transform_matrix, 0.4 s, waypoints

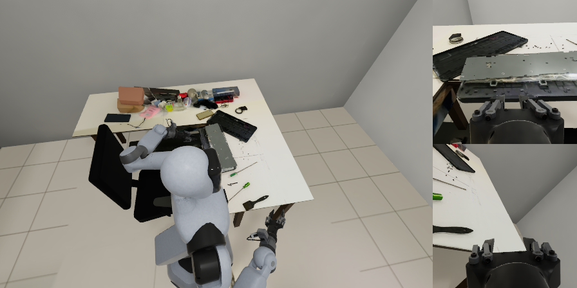R 426 -24 131, 66 69 -29, 66 -35 66, 57. L 74 662 71, 84 2 -54, 1 -100 -1, 28. Camera 6 -276 1192, 15 60 -79, 97 -24 0
right matrix: -0.361 0.662 0.657 0.426 0.630 -0.347 0.695 -0.024 0.688 0.665 -0.292 0.131; gripper: 0.057
left matrix: 0.544 0.014 0.839 0.074 -0.005 -1.000 0.019 0.662 0.839 -0.014 -0.544 0.071; gripper: 0.028

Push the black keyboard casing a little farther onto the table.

right matrix: -0.389 0.661 0.642 0.425 0.627 -0.320 0.710 -0.014 0.674 0.679 -0.290 0.130; gripper: 0.056
left matrix: 0.544 0.023 0.839 0.069 0.000 -1.000 0.027 0.670 0.839 -0.015 -0.544 0.062; gripper: 0.027
